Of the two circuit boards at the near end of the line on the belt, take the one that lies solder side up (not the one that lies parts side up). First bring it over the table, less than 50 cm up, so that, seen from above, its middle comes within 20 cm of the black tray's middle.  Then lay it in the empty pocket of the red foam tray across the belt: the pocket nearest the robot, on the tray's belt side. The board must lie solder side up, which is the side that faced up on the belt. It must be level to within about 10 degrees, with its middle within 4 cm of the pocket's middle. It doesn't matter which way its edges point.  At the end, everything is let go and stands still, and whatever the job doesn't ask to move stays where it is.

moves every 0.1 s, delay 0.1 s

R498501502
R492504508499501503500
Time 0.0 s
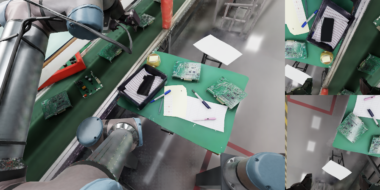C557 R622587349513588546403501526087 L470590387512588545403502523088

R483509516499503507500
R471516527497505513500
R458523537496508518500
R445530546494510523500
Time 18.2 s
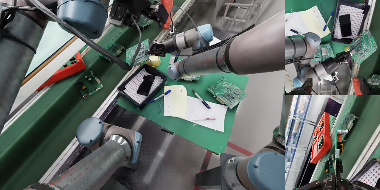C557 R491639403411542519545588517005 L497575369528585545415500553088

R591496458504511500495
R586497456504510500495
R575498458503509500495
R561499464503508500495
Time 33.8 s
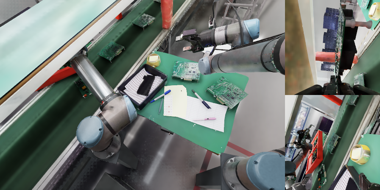C557 R528632407416542533549586515087 L395626485593506537501599483005

L405490493492476496495
L431492494494483497495
L457494495497489498495
L477496497499494499495
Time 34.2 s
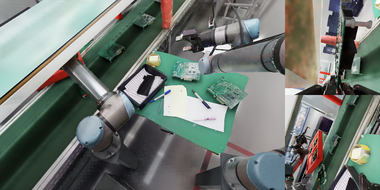C557 R528632407416542533549586515087 L374624484585506553507597478005

L489497498
L495498499
L497498499
L499498500
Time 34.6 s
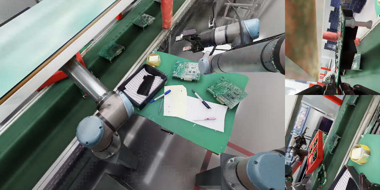C557 R528632407416542533549586515087 L371623483584505555508597478005

hold
hold
hold
hold
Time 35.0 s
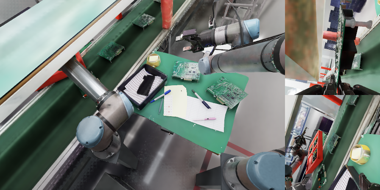C557 R528632407416542533549586515087 L371623483583506555508597478005

hold
L497501498
L485503491501498503495
L468506481502496507495
L446510469504492512495
L426517457505488517495
L407525447505484521495
L390532437505481524495
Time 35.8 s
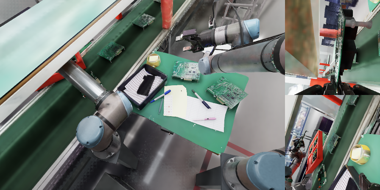C557 R528632407416542533549586515087 L357624475578512561498598482005

L411528449504484520495
L402532444503482521495
L394535439502480523495
L415529451502484518495
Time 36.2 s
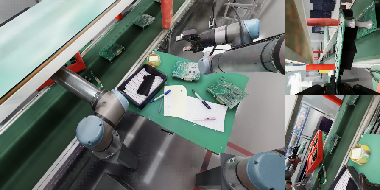C557 R528632407416542533549586515087 L334631462565523572482597484005

L404532444501481520495
L398533439501479521495
L391533434500478522495
L413527447500482517495
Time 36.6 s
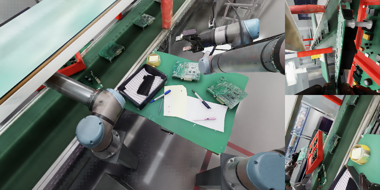C557 R528632407416542533549586515087 L311638448547533582468593481005

L417524449500483516495
L429520455500485513495
L442517463500488510495
L459513474500491507495
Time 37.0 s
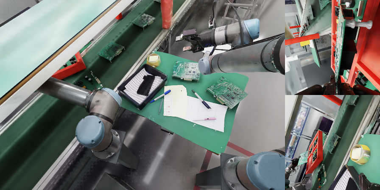C557 R528632407416542533549586515087 L292642436531538587459588476005

L475509484500495504495
L487507491500497502495
L493505495
L497505497
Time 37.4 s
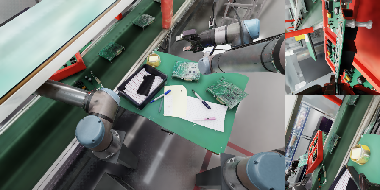C557 R528632407416542533549586515087 L286644432526539589457586475005

L498504498
L499503499
L500502500
hold
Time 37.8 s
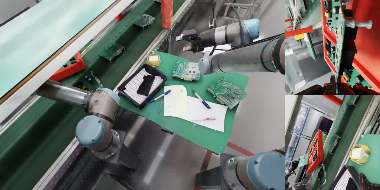C557 R528632407416542533549586515087 L285645431525539589457587474005

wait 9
L500505501
L501511502
L501516503
L502521503
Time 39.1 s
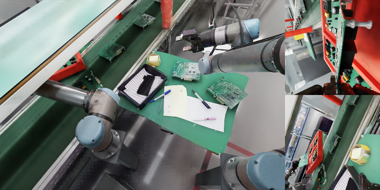C557 R528632407416542533549586515087 L286646432525539589457587474005

L502523504
L502523504499500499495
L500524503499500500514
L498524501498500501500
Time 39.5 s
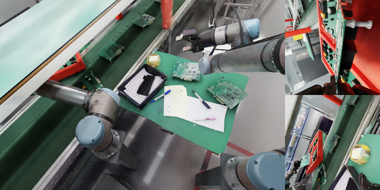C557 R528632407416542533549586515087 L286651433525539589457587474005

L496522500
L493521497497500504506
L491521496497500506500
L489520494496500507492
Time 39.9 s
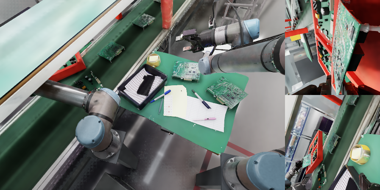C557 R528632407416542533549586515087 L285657433525541588456585473019

L489521494496500508500
L488521493495500508504
L489521493495500508505
L491516495496500507505
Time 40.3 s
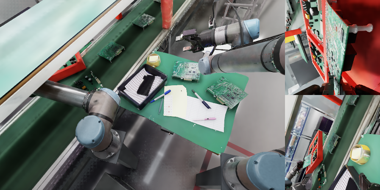C557 R528632407416542533549586515087 L283661431522546586451582470012

L492517495496500507511
L493516496497500506507
L494516496497500506507
L495515497497500506506
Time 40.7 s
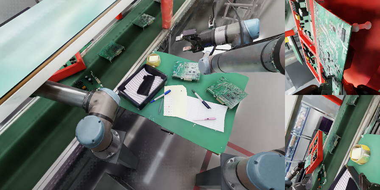C557 R528632407416542533549586515087 L281666430520550585446578467022

L496512497497500505500
L495507496498500504500
L495501495
L494499493
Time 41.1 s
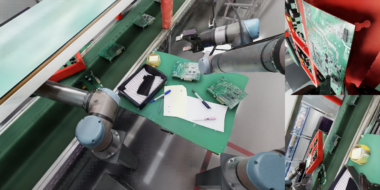C557 R528632407416542533549586515087 L280669430518552584444575466022

L493498492
L492498491
L494498493
L493493491500499500505
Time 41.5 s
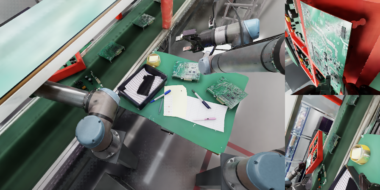C557 R528632407416542533549586515087 L279668428518552583443575465022

L491487488500499500505
L492487490500499500505
L494489492500500500505
L496493495
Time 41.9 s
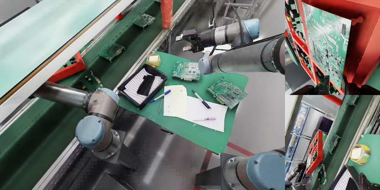C557 R528632407416542533549586515087 L277666426517552583443575465027

L497497497
L498499498
L499500499
hold
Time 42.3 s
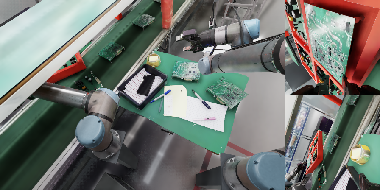C557 R528632407416542533549586515087 L277665425518552583443575465027

hold
L498486495501499501508
L497471490501499501508
L499460486501499501540
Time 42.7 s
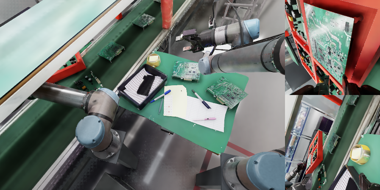C557 R528632407416542533549586515087 L277665424518552583444575465027

L502451483501500501540
L503461486500500501540
L503473490500500501540
L502483494500500501539
